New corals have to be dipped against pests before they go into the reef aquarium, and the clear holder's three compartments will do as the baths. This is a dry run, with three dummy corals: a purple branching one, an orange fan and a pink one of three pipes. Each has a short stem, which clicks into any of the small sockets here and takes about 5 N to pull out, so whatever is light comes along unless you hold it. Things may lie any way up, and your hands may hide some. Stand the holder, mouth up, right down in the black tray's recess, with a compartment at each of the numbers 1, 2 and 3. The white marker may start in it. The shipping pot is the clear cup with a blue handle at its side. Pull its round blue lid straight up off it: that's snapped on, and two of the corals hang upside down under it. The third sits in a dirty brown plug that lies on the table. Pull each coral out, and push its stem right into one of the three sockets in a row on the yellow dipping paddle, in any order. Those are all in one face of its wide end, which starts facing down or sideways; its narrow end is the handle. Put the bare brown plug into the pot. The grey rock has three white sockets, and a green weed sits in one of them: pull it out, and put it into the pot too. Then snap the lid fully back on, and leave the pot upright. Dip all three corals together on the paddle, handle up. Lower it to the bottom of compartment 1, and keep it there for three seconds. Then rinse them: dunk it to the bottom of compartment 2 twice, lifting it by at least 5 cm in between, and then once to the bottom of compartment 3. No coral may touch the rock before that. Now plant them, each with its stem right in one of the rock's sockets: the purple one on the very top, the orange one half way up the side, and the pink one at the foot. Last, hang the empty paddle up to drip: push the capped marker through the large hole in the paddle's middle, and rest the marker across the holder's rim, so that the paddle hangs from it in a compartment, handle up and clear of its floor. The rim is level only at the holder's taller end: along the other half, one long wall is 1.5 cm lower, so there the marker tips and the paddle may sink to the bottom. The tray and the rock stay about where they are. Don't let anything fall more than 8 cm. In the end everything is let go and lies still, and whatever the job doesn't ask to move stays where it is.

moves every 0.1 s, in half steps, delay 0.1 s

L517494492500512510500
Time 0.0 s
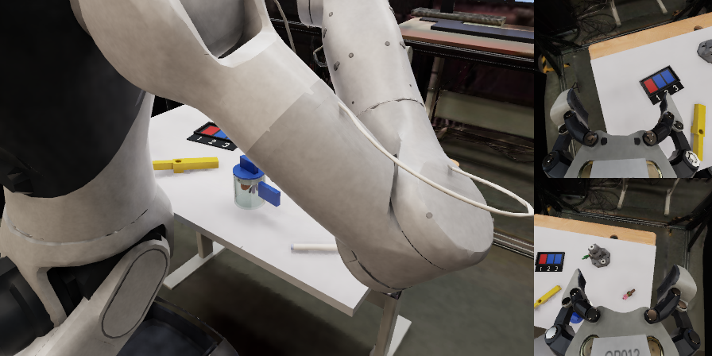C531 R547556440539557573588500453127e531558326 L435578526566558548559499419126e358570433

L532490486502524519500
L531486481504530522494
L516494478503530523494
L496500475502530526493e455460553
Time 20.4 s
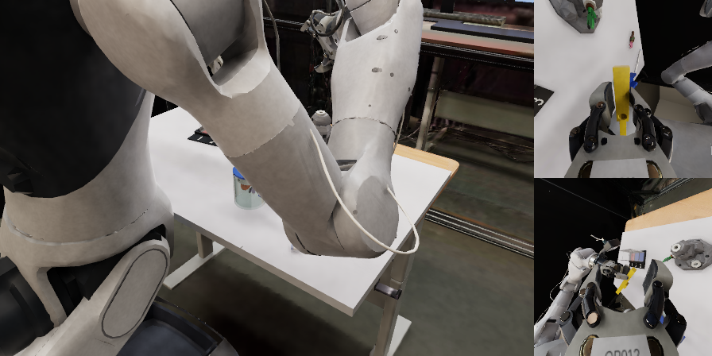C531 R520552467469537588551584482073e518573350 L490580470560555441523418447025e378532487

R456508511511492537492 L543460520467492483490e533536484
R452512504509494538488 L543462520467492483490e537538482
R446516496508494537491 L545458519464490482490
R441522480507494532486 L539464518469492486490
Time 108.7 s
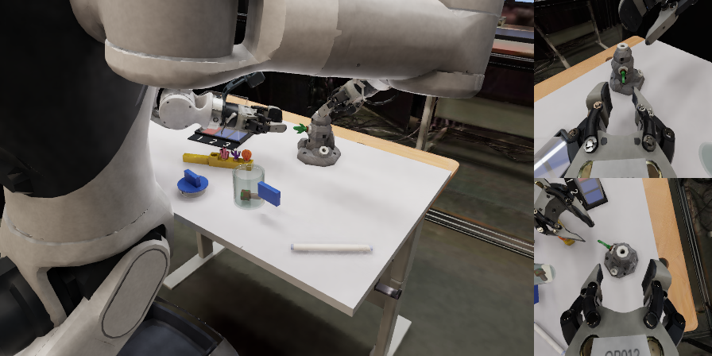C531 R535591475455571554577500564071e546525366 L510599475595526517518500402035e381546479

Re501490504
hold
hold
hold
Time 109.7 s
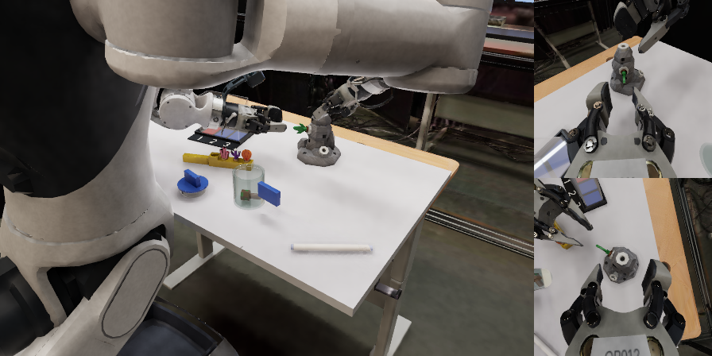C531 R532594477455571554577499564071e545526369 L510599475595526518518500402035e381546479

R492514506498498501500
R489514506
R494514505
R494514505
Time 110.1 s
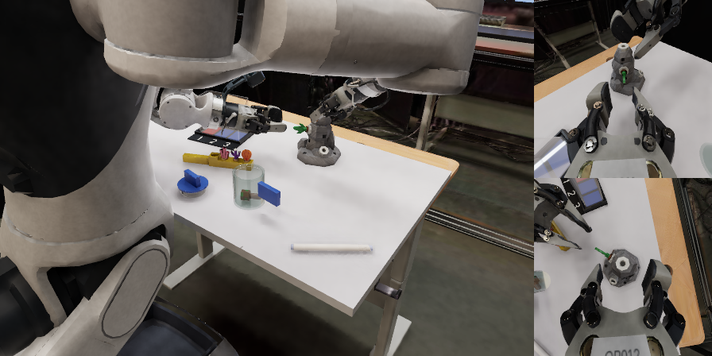C531 R531596479454571554576500565071e544527372 L510599475595526518518500402035e381546479

R494514505
R494514505
R495510504e499492508
R497506500500500500460e499490506
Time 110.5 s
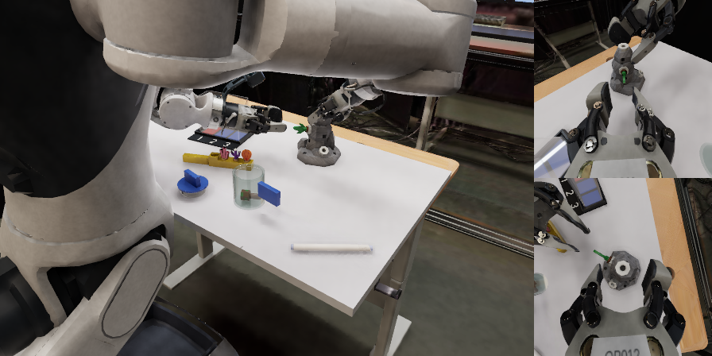C531 R529598480454571554576500565071e543528373 L510599475595526518518500402035e381546479

R502502499499500498460
R502502499500500500460
R498502497500498500460
R499500498500498500460
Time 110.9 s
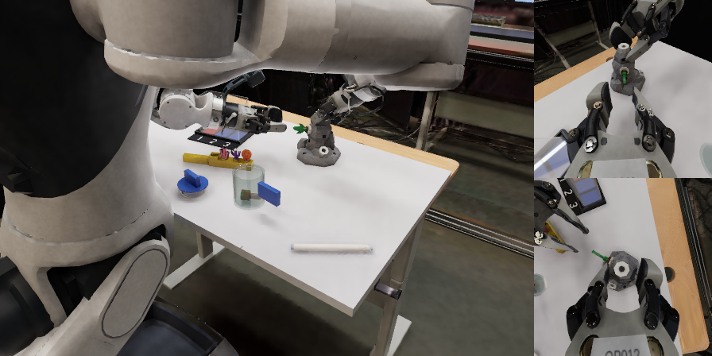C531 R530599480454571554576500565047e543527374 L510599475595526518518500402035e381546479

R499500498500500500460
hold
hold
hold
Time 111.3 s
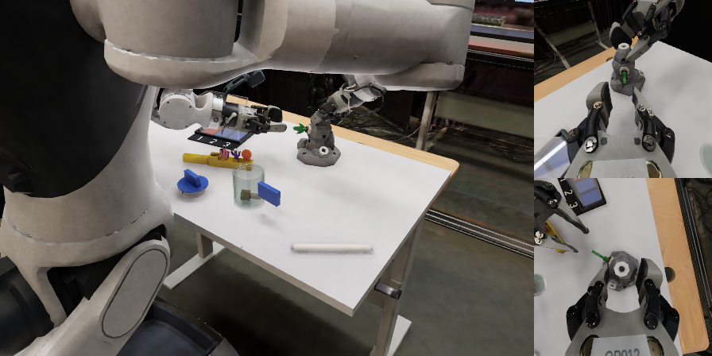C531 R530599480454571554576500565047e543527374 L510599475595526518518500402035e381546479

hold
L516504498
L529508498
L532508498
L518504504
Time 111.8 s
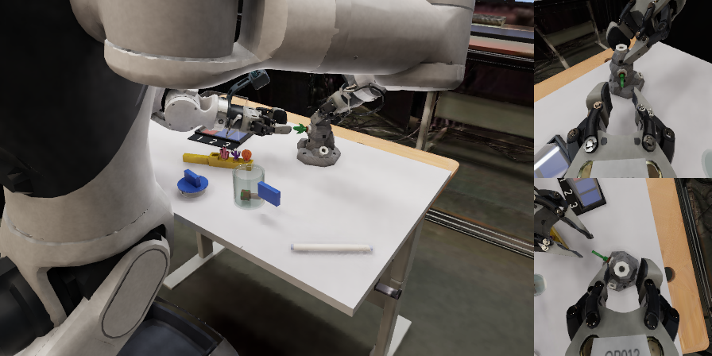C531 R530599480454571554576500565047e543527374 L513600475595526517518499402035e384547478

L514502505
L514504505
L515504503
L515502503
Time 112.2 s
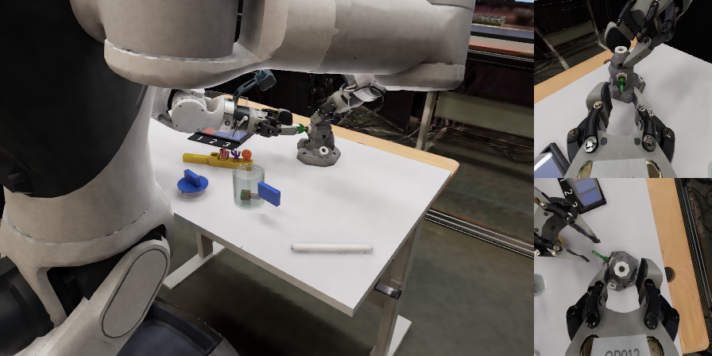C531 R530599480454571554576500565047e543527373 L516601475595526518518499402035e387548477

L516502505
L515502503
L508502504
L504500502501500502465
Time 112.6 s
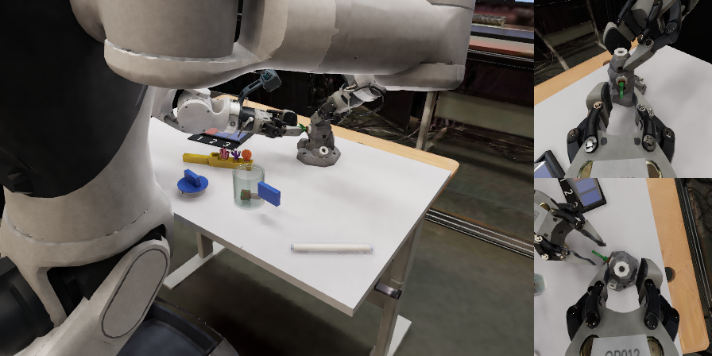C531 R529599480454571554576500565047e543527373 L519602475595526518518499402035e390548477

L502500503501500502465
L501498502501500502478
hold
hold
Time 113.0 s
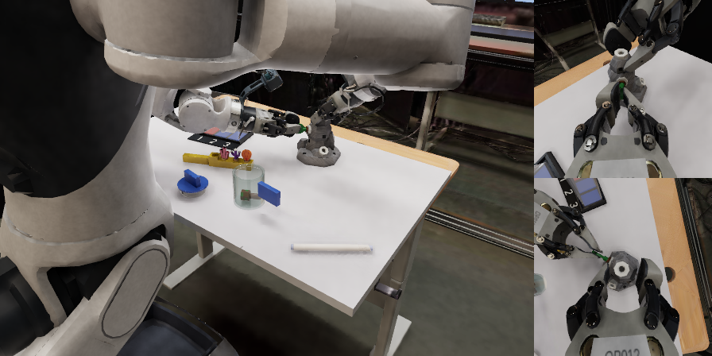C531 R529599480454571554576500565047e543527373 L519602476595527518518500402004e390548477

hold
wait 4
L492498499
L480494497
L486496498
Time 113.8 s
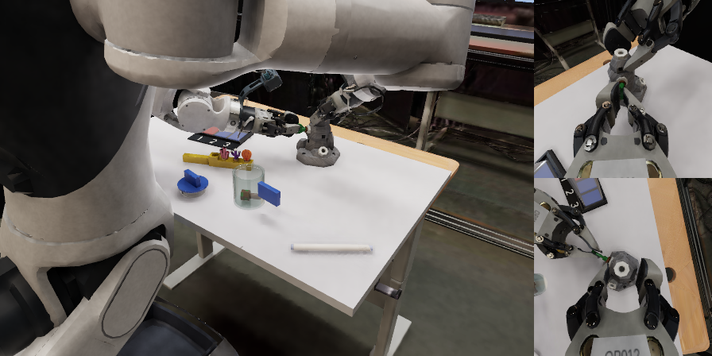C531 R529599480454571554576500565047e543527373 L519602475595527518518500402004e390548477

L487496500
L486496498
L483496498
L485496497
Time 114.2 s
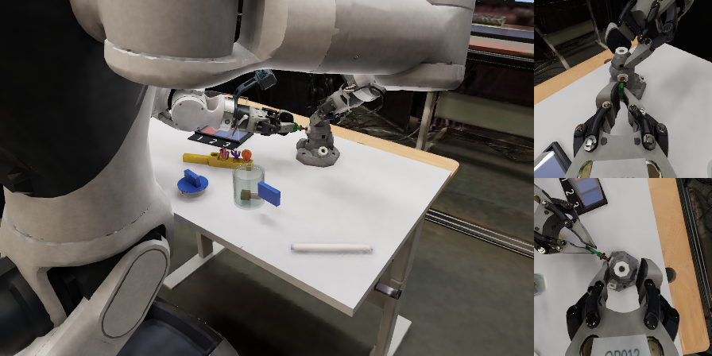C531 R529599480454571554576500565047e543527373 L516601475595527518518500402004e387547478

L485498494
L485498494
L489500496
L495502496
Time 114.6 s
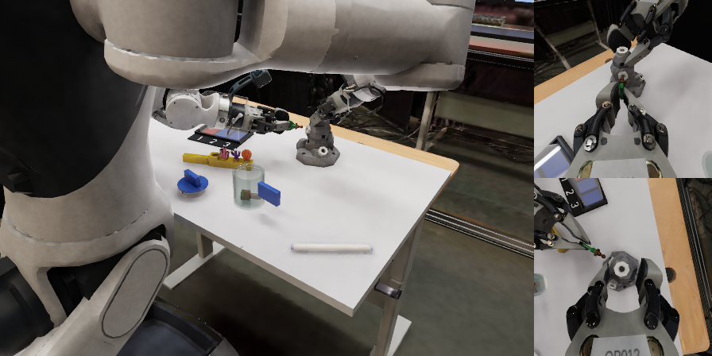C531 R529599480454571554576500565047e543527373 L513600475595527518519500402004e384546479

L498504497
L498504497
L498504497
L499504498
L499504498
L499504498
L499504498
L499504498
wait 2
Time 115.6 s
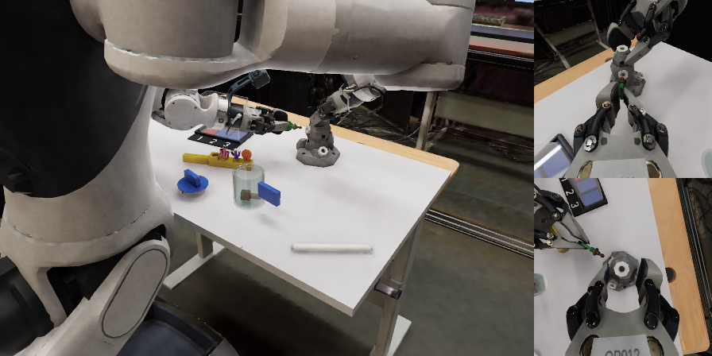C531 R529599480454571554576500565047e543527373 L512600475595527518519500402004e384546479

hold
hold
R503500500500500500526 L495484494503514508497
R503500500500500500526 L490468487507528515497
R500500500500500500522 L484464479509532515497
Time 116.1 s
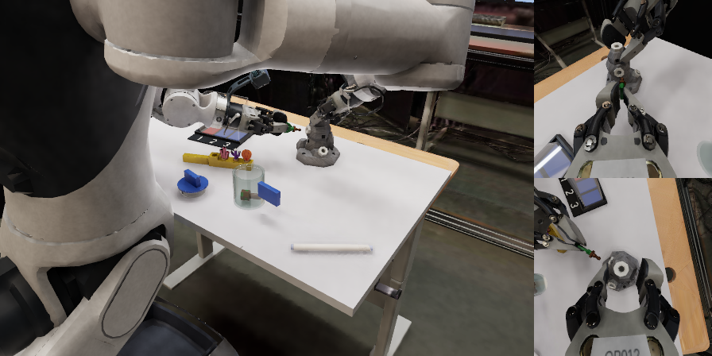C531 R530599480454571554576500565057e543527373 L511599473594531511511502401004e383544480

R494500499500498500506 L481476462509534515497
R501490492 L477488450509534518497
R508478484 L476486453509534518497
R520462470 L477484450509534518497
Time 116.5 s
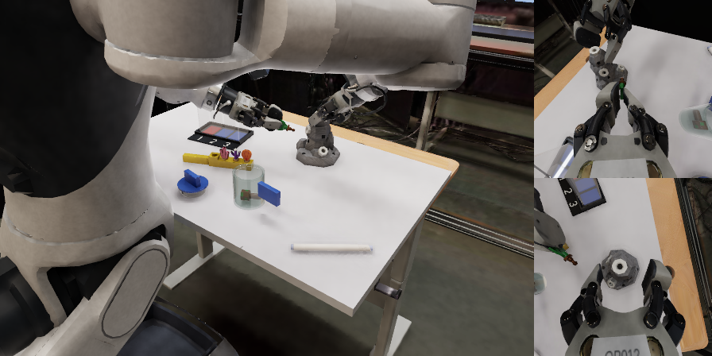C531 R531598479455571554576500565071e544526372 L507596465590543491486507401004e381534486

R526450462 L478484451509532518497e499472511
R516464475 L488488471506520511497e498488504
R501484492 L489486473505520509497
R489498499 L479488460507528515497
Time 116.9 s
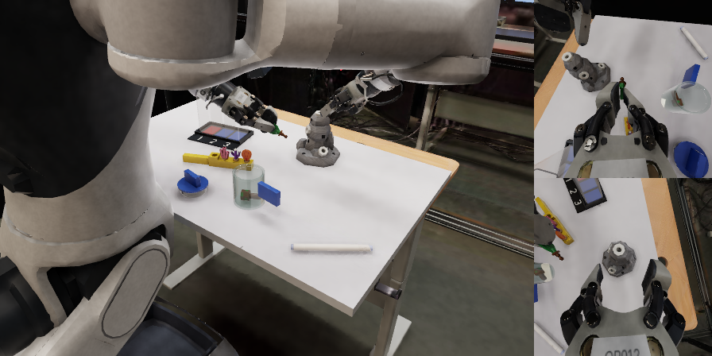C531 R536591474455571554577500564071e546522367 L503594456581553476466509406004e381529488

R493500498e501488504 L478484451508532517497
R493500498e501486504 L478486449509534518497
R494500499 L477488447509534518497
R494500499 L478486446509534515497
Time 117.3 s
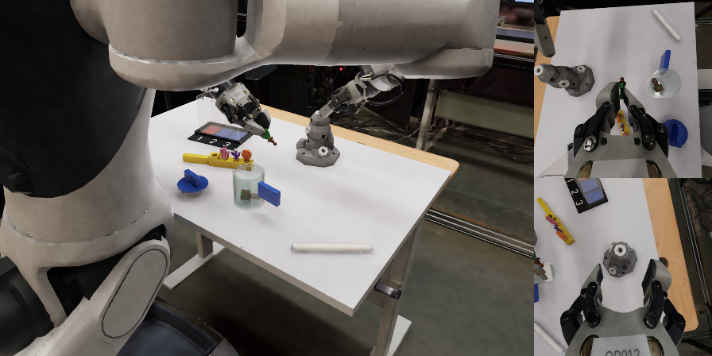C531 R535591474455571554576500564071e546521367 L498593447568563463447508416004e384524489

R493500500 L477492444509532515497e530490500
R494500499 L480496447507528515497e529498498
R494500499 L486494455503520510497
R494500499 L490496467503516508497
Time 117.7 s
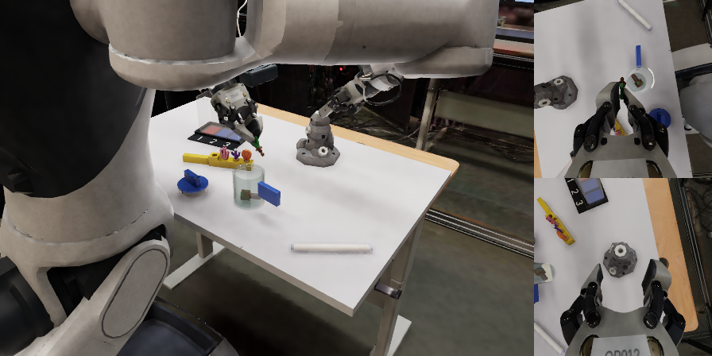C531 R535591474454571554576500565071e546521367 L492592435549574453427504431004e391521490

R494500499 L489498473505512506497
R496500498 L492500476504510505497
R496500498 L493500480501510504497
Re500486503 L493500485501508504497
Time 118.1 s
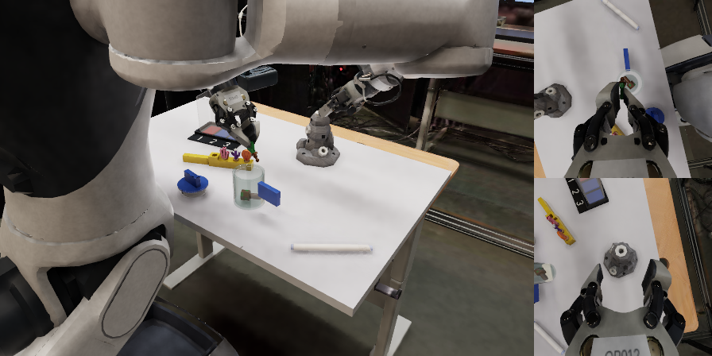C531 R535591474454571554576500565071e546521368 L490592430541577451421502438004e394520489

Re501484504 L495502491502504503497
L496500488502506503497
L495500486502506503497
L496500488502506503497
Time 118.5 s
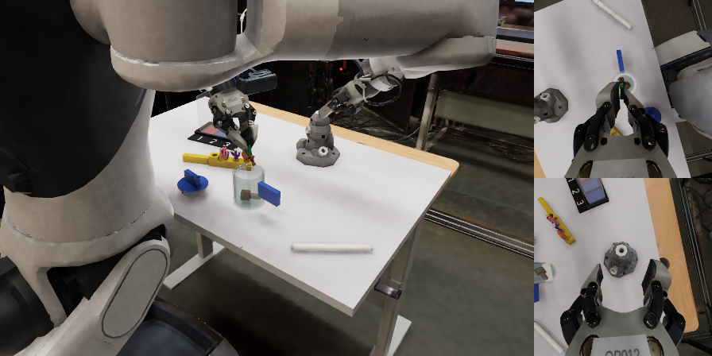C531 R535591474454571554576500565071e546519368 L489592427537578450419501442004e396520489

L497500492
L499498496
hold
hold
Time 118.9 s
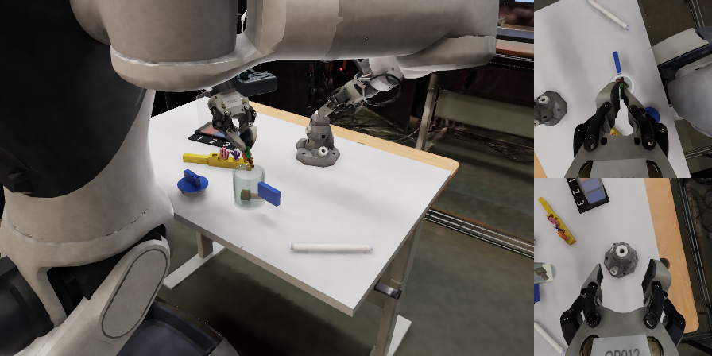C531 R535591474454571553576500565071e546519368 L488592426535579450418500443004e398520489

hold
L500510500
L500520500
L498524501
L498516501
L500512500
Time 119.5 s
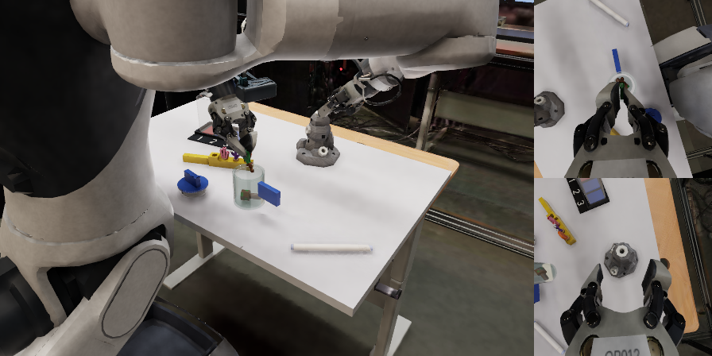C531 R535591474454571553576500565071e546519368 L488596426535579450418501443004e398521489

L500512500
L500516500
L500516500
L500516500
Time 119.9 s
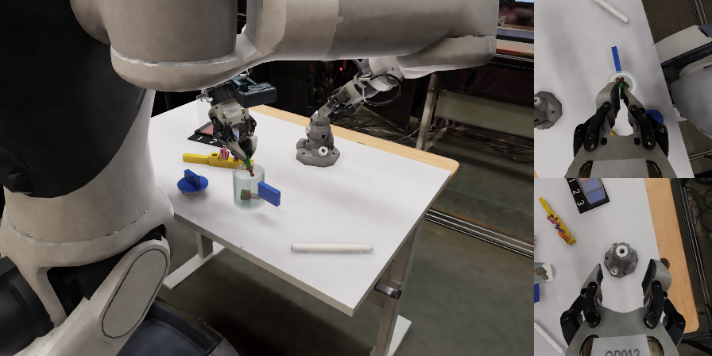C531 R535591474454571553576500565071e546519368 L488598426535579450418501443004e398522488

L500510500
L500504500498498501514
L500500500498500501512
L500500500500500500509
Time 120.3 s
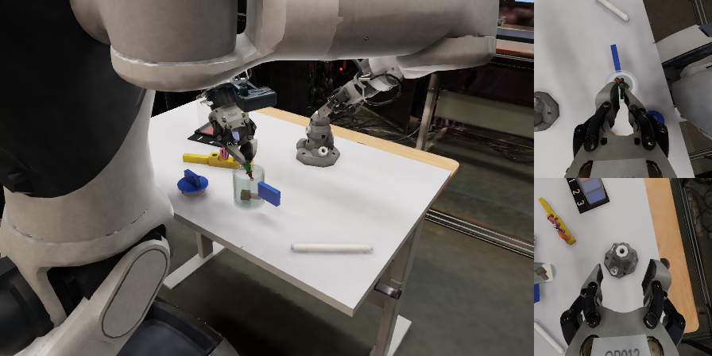C531 R535591474454571553576500565071e546519368 L488600426535579449418500443010e398523488

hold
hold
hold
hold
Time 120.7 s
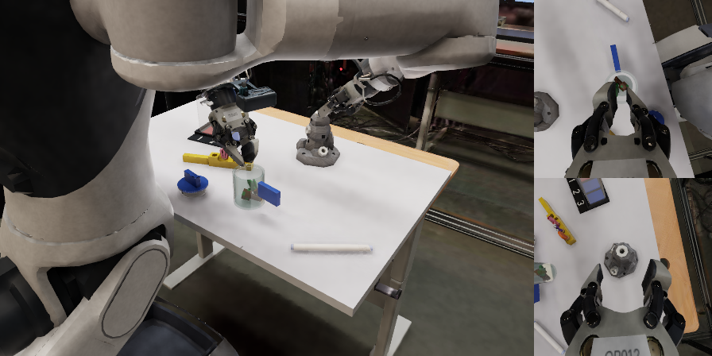C531 R535591474454571553576500565071e546519368 L488600426535579449418500443014e398523488

hold
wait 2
L482478509499498498500
L462454516499496498500
L448472525498492497510
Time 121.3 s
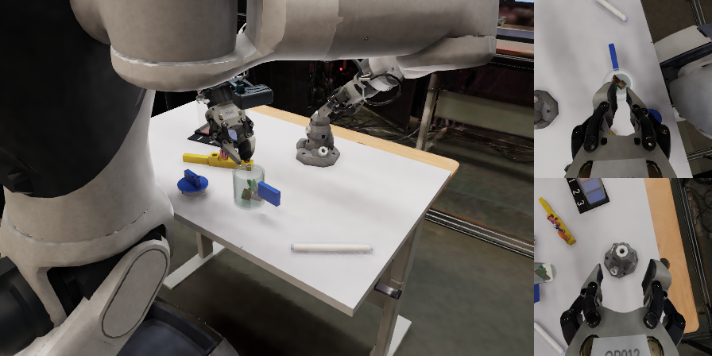C531 R535591474454571553576500565071e546519368 L485597427535579449418500442014e395522489

L443502524498492497510
L433522524496492501506
L433522521494494499507e419512497
L434522523496494498507e417512491
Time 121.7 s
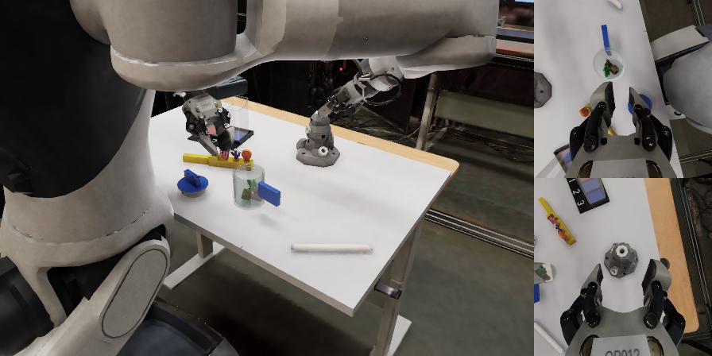C531 R535591474454571553576500565071e546519368 L474597433540577450421501438024e381520490

L439520519496492498505
L461510512497496500500
L467510510497496500507
L470510510497496500506
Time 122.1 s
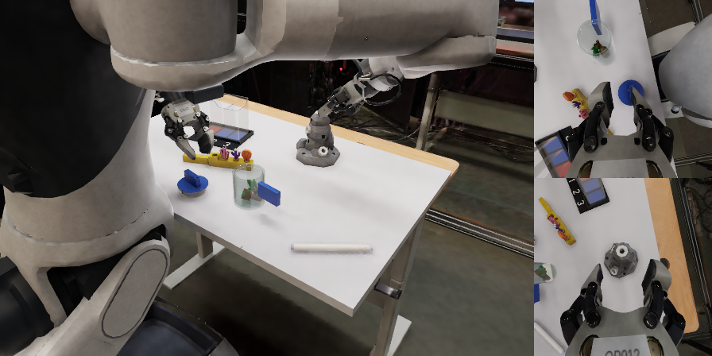C531 R535591474454571553576500565071e546519368 L464600436543576451424501435031e368521489

L467512510
L475508507497498500500
L479506506
L481508505
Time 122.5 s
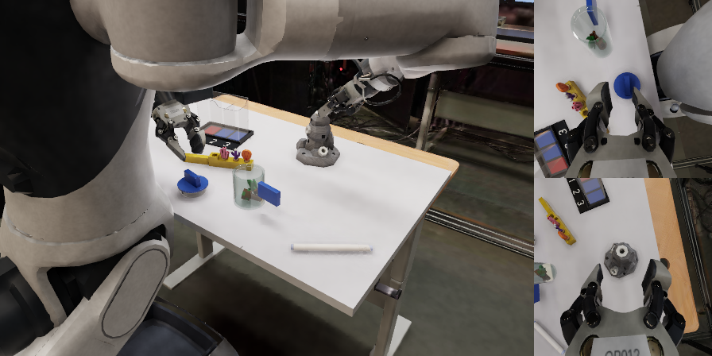C531 R535591474454571553576500565071e546519368 L460602438544575451425500434035e363520488

L484506502499498498500
L484504502
L485504504
L488504504
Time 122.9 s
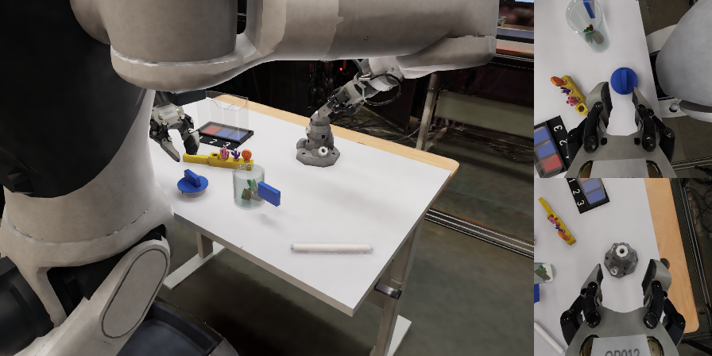C531 R535591474454571553576500565071e546519368 L456603439545575451426501433035e360520487

L491504502
L494502499
hold
hold
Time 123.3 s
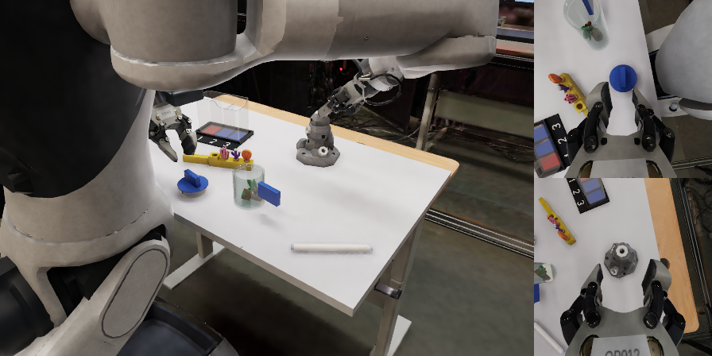C531 R535591474454571553576500565071e546519368 L455603440545575451426501433035e359520486

hold
L507514490498498501500
L514526482
L514528482498498501500
L508518491
L507514492
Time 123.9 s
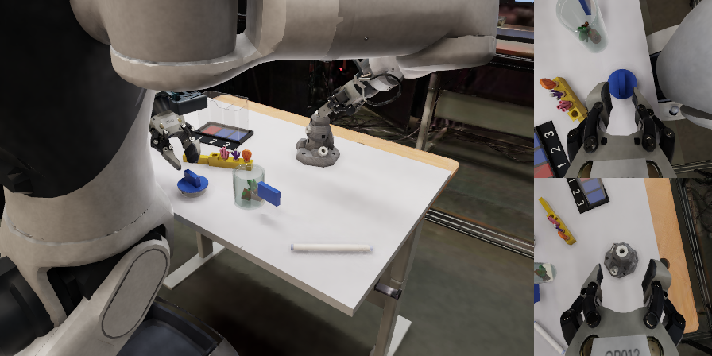C531 R535591474454571553576500565071e546519368 L457607437545574451427500432035e362523487

L507514492
L507514492
L508514494500498500500
L508514494
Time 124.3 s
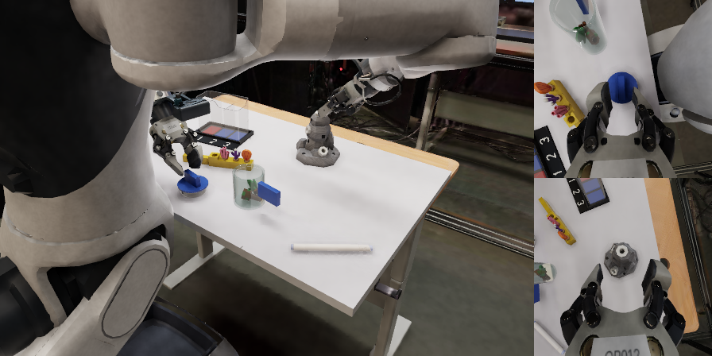C531 R535591474454571553576500565071e546519368 L458610436546574451427500432035e364525487

L505514494
L505512494
L505506496500498500465
L502502499500498500465
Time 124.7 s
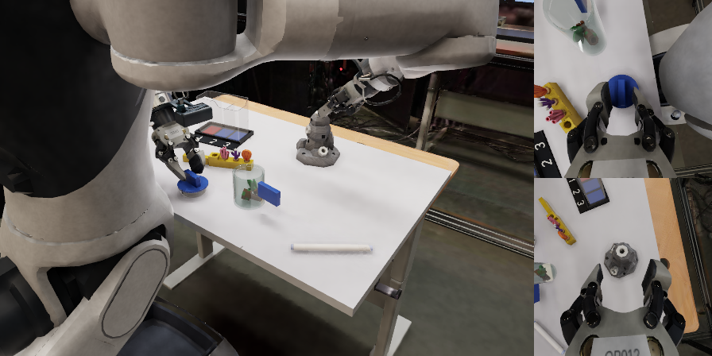C531 R535591474454571553576500565071e546519368 L459612434546574451428500431029e365526487

L500502500501500502478
L500502500501500502489
L500502500500500500489
L500502500500500500489
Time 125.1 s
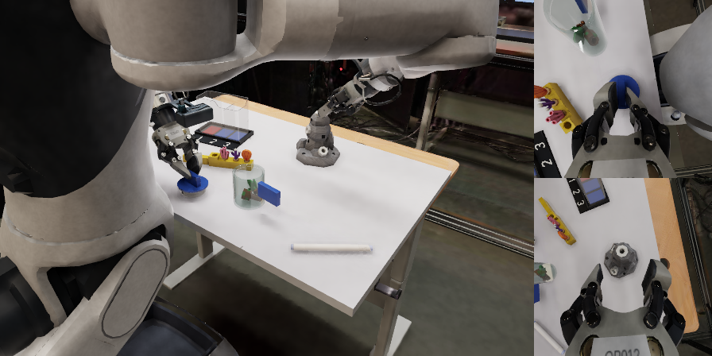C531 R535591474454571553576500565071e546519368 L460612434546574452428500431012e365526487

hold
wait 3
R474484500508498507500 L501476502
R448468497514494515500 L503452500
R435462494518492517500 L510432500
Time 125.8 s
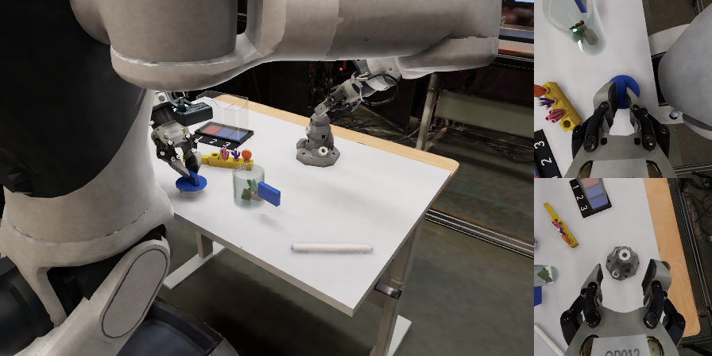C531 R531589474451567555575500566071e547519367 L459610434545575452428499431012e365525487

R460478498510496510500 L510454500
R460480501510496510500 L519456498
R448470507515494513500 L525450496
R435464507515492516500 L534436494
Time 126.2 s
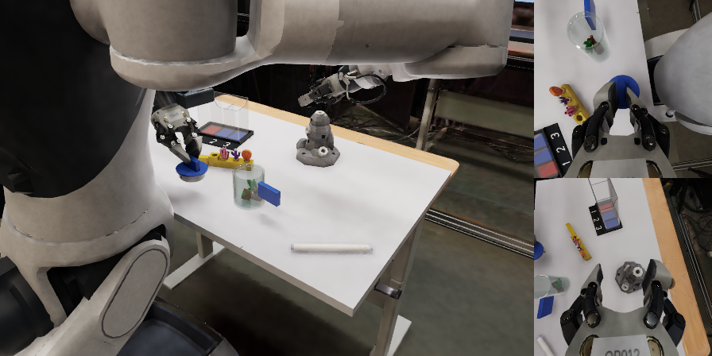C531 R521583475443557560572500569071e547520363 L461601434545575452428498430012e364522488

R461480505509494511500 L523458497
R463478511510496510500 L531466494e517506502
R452474519515494513500 L541468491e529510505
R437466523518492517500 L553460487
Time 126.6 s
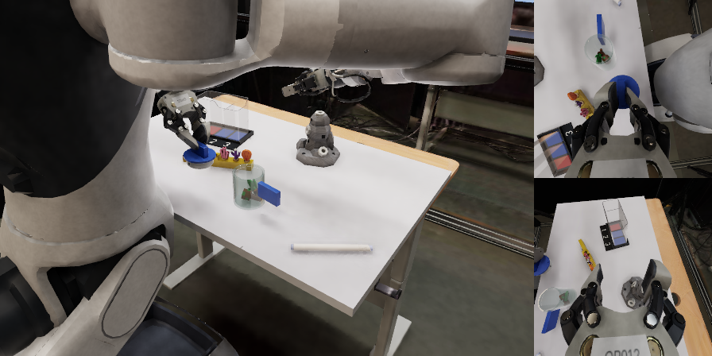C531 R511577477436546562570500572071e547522363 L466593433545575452428499431012e367521489

R461482512510494510500 L534474494
R463480514510494510500 L540486492
R452472519513494513500 L550496489
R447472523513494513500 L556494484500502497490
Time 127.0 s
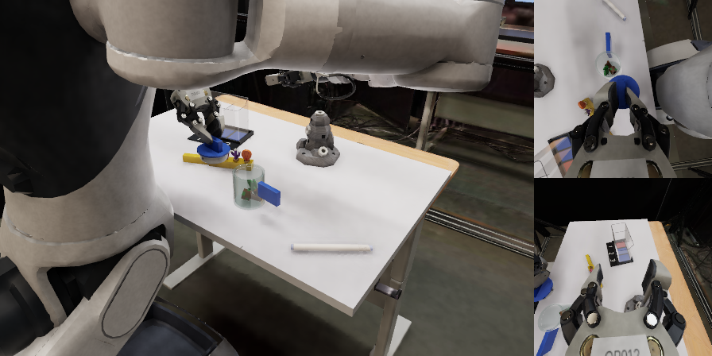C531 R502571481430534563566499575071e546524366 L474590430546575452428499431012e375522490

R462480516510496510500 L543496490
R483492508505498504500 L537500492
L534502492500502500490
L531502491
